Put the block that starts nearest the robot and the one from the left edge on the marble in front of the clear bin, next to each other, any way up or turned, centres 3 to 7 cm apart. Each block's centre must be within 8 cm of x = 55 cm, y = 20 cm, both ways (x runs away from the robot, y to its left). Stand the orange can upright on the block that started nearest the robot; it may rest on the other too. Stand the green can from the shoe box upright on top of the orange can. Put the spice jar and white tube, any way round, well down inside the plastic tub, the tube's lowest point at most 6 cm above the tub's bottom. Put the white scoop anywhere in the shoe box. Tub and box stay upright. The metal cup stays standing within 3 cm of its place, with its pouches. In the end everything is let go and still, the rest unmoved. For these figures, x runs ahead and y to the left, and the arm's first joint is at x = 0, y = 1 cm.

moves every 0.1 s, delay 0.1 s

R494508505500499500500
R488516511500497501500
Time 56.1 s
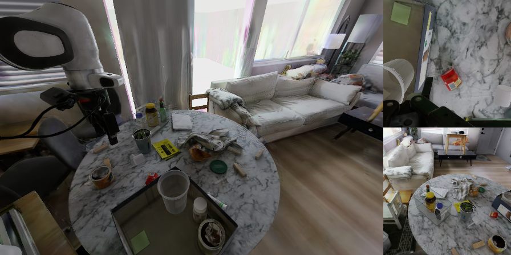C535 R432584341503599484421512560088e354483266

R477529521501488502500
R469540529502480504500
R463547533503471505483
R461550534504466507483
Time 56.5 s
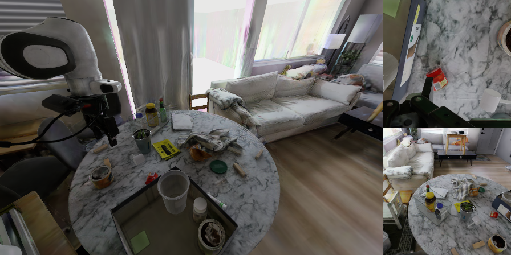C535 R424593348503599485412510546085e356483269

R462550534504463507469
R463549534505462507479
R463549534505462506486
R463549535505462505500
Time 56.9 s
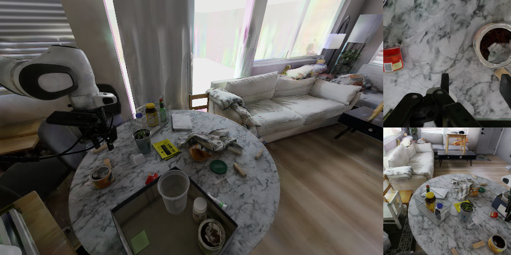C535 R413608358502600490401503510054e361483275

R463549535504462505500
R462549535504461504500
R464551535504461504500
R465553535505461504500
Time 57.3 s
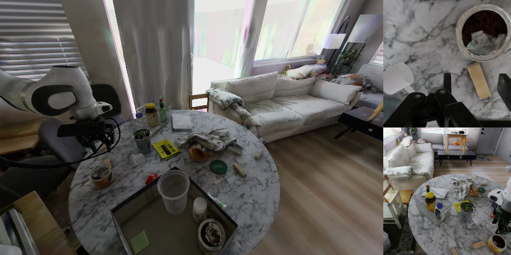C535 R401622368501600495404500471054e366484286

R472555529504469503500
R479557523503476502500
R489551515502485502500
R496543510501492501500
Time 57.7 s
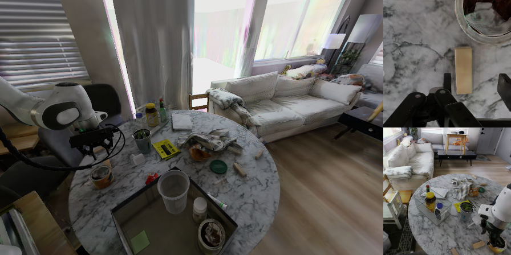C535 R393640374500600499416499445054e371488301

R501527509501496501500
R503513509
R504503509
R504498508
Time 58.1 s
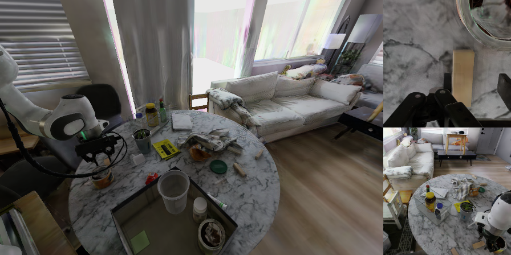C535 R392646375499600499417498444054e373491307

R504497507
R503498504
R502499502
hold
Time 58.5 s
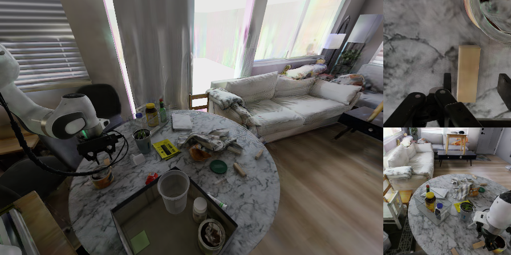C535 R393645376499600499418499443054e373491308

hold
R499507503
R497514506
R497519506
R497523505
R497520504
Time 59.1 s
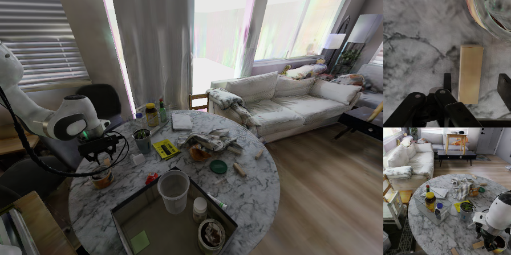C535 R393648377499600500418499443054e374492311

R498516503
R498511503
R499508503
R499505503
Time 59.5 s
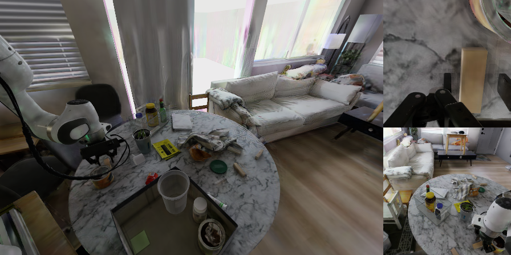C535 R392652377499600500418499443054e376494314

R499504502
R499502502
R499502501
R499502501
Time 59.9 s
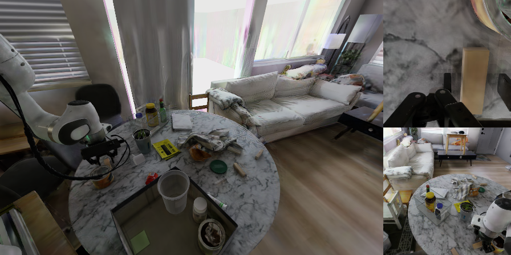C535 R392653377499600500418499443054e376495315

R499502501
R499502501
R499502501
hold
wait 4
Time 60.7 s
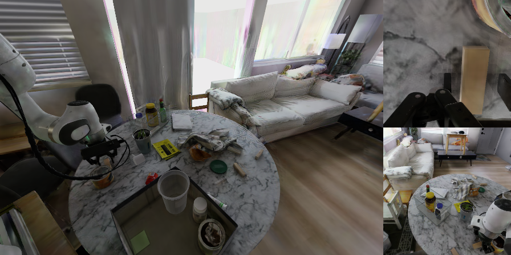C535 R392653377499600499418499442054e376495315

hold
hold
hold
R500499500500500500460
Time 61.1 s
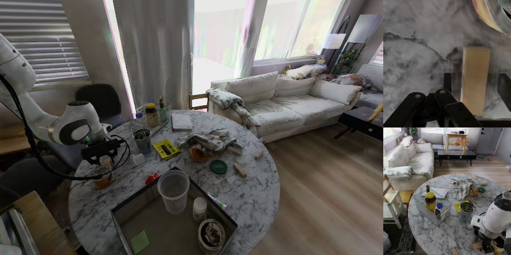C535 R392653378499600499418499443052e376495315

R500499500500500500460
R500499500500500500460
R500499500500500500460
R500499500500500500468
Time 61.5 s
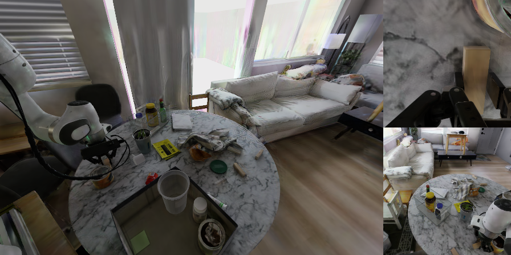C535 R392653378499600500418499443024e376495315

R500499499500500500476
R500499499500500500476
R500499499500500500476
R500499499
R500499499
R500499499
R500500499
R500488501500502500490
R501477503500504500490
R503472513499514500490
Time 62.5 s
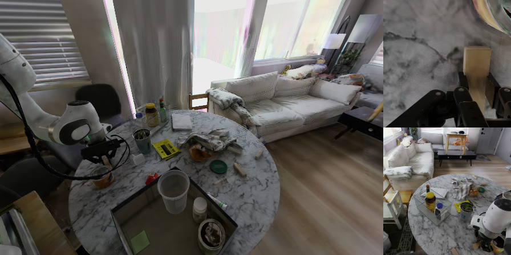C535 R393652379500600500416500445024e375494314

R505470521499524500490
R506476529499533500490
R506484533499537501490
R506491535499539502490
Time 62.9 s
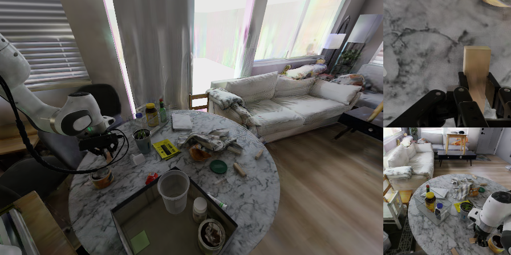C535 R395644387501600501403501474024e374494313

R507495537499540502490
R507499538498541503490
R507502539498542503490
R506505539498541503490
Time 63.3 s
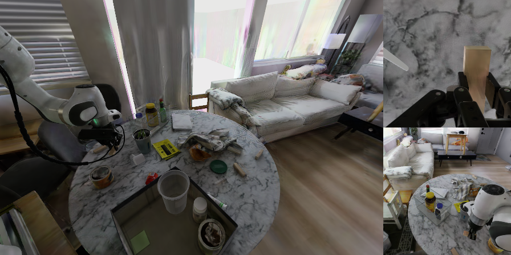C535 R398642397501600502400501510024e373495317

R506507539498540503490
R505514534498536503490
R504519530498532503490
R501527521498523503490
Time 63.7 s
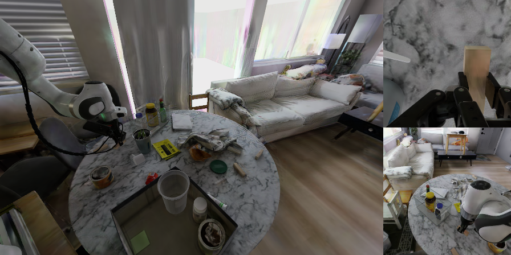C535 R401643407501600502411500546024e373500323

R499532514498516502490
R498529508498509502490
R497523506499505502490
R497517505500503502490
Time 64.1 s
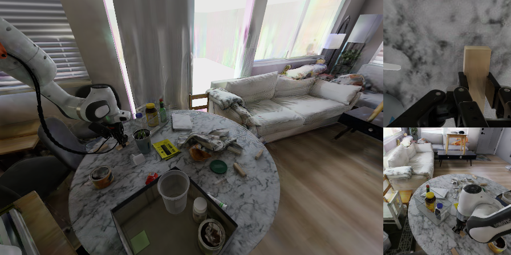C535 R401650409501600500417501556024e373504329

R497512505500502502490
R497508504
R497505504
R497504504
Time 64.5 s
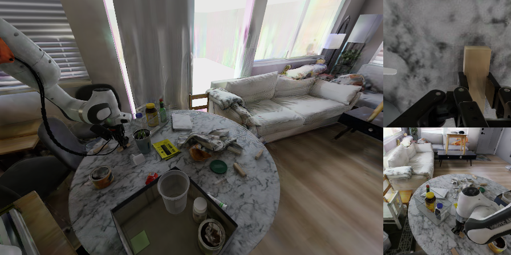C535 R401652410501600500417501556024e373506331

R497504503
R496504503
R496504502
R496504502
R496504502
R496504502
R496504502
R497504502
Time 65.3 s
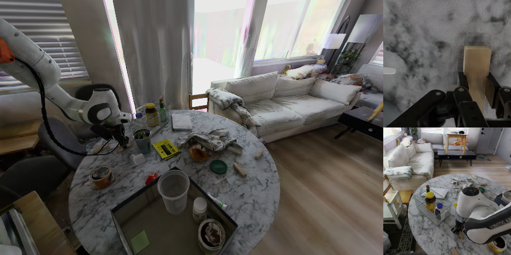C535 R401652410501600500418500558024e373507331

R498503502
R499502501
hold
hold
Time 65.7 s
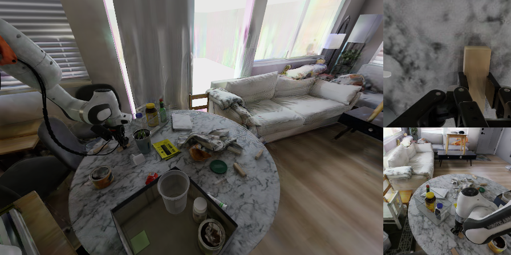C535 R401653411500600500419500559024e373507332

hold
hold
R499499499500499501516
R499499499500499501516
R499499499500499500516
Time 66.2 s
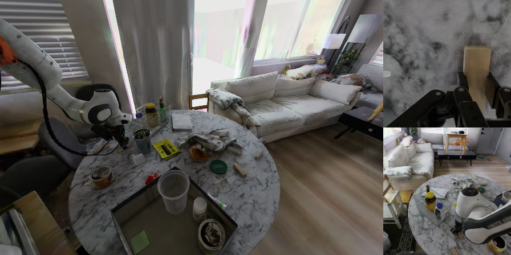C535 R401653411500600500419500558036e373507332

R500499499500499500508
hold
hold
hold
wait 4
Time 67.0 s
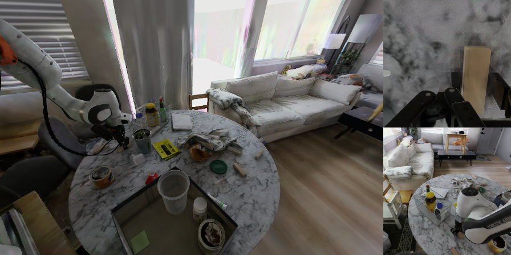C535 R401653411500600501418499557039e373506331

R498488499
R496477499
R477466496
R457459491
R434458485499499500515
R420460478498499500515
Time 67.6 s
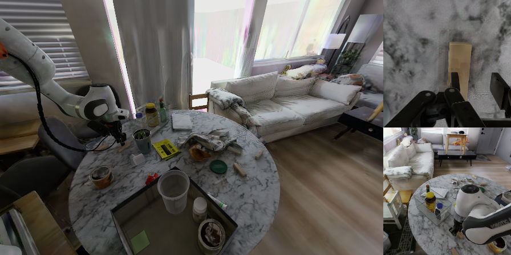C535 R392645413499600502417498556043e370503327

R424477475498499499512
R434494474
R462513478
R484526484
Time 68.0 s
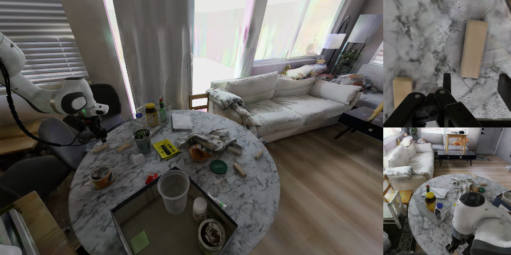C535 R369641409498600500415498553055e363498322

R500522490
R506516495500502498500
R506508498
R505503499
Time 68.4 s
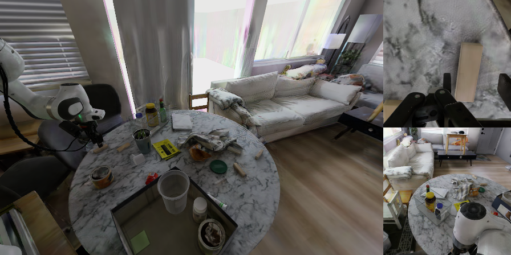C535 R368646406498600499416499553055e362499324

R505501499
R504501499
R504501499
R504501499
R504501499
R504501499
R503501499
R502501498
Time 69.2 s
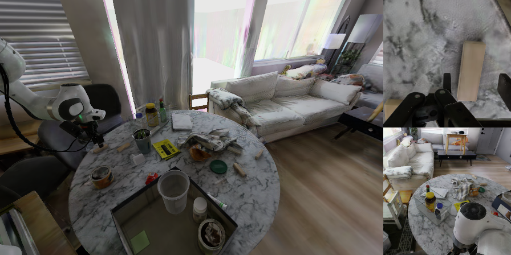C535 R369646407499600500416499554055e363499324

hold
hold
hold
R499507500500504500500
R497512502500507500500
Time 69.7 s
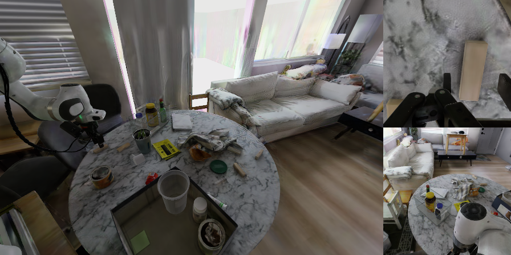C535 R369646406499600500417499556055e363500324

R497517502500506500500
R497520502500504500500
R497517503
R497513503
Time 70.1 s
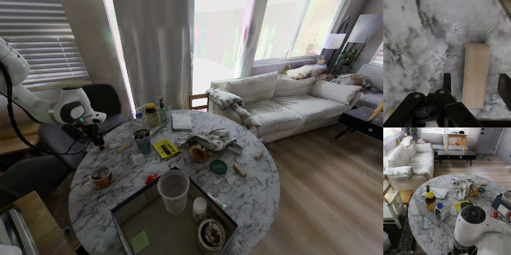C535 R369651406500600500419500559055e363501326

R497509504
R497507505
R497504505
R497503506
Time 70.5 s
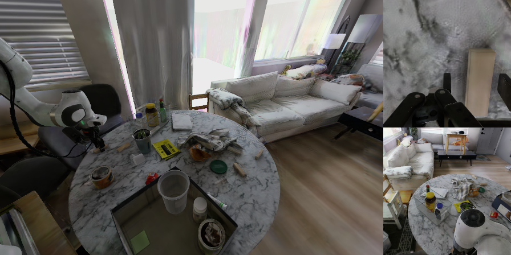C535 R369653405500600500419500559055e362502328

R497502506
R497501506
R497501506
R497501506
R497501506
R497501506
R498501505
R498501503
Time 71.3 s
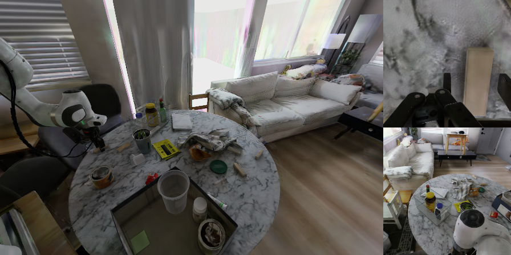C535 R369653407500600501419499559055e362503328

R498501501
hold
hold
hold
R499500499499500501460
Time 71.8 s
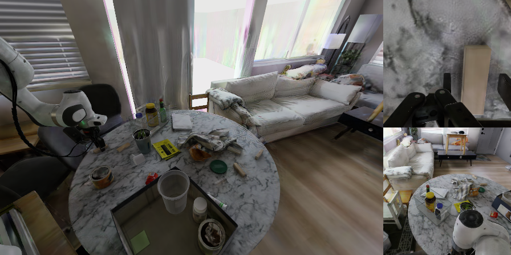C535 R369653407500600501420499560053e362503329

R499500499499500500460
R500500499499500500460
R500500499499500500460
R500500498499500500468
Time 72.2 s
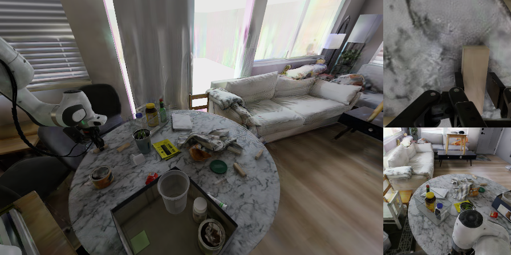C535 R368653407500600501420499560024e362503329

R501500498499500500476
R500500498499500500476
R500500498499500500476
R501500498
R500500498
R500500498
R501500498
R503487499
R506475501
R527468512
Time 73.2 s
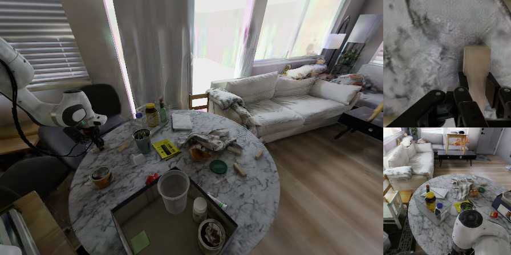C535 R369652408499600500420499560024e363503328

R548464521500499500490
R562474526
R568487526
R551508518499497500490
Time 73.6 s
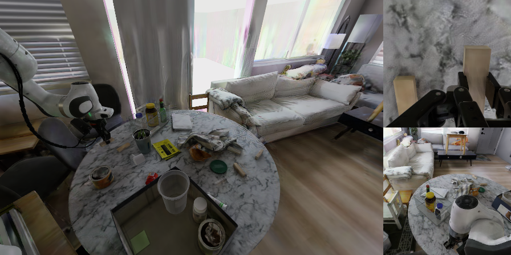C535 R385644416500600502421499561024e367503329

R532525513499496500490
R513530507499496500490
R503527505499497500490
R500518505500497501490
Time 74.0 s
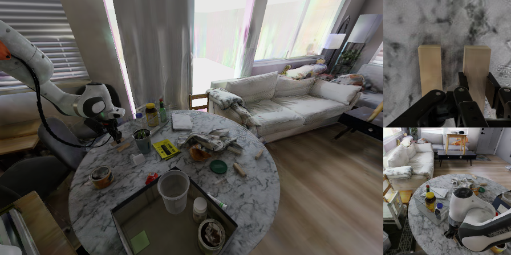C535 R390651417500600499420501560024e370507332

R501510505
R502504505502497500490
R503501504502497500490
R503500503502497500490
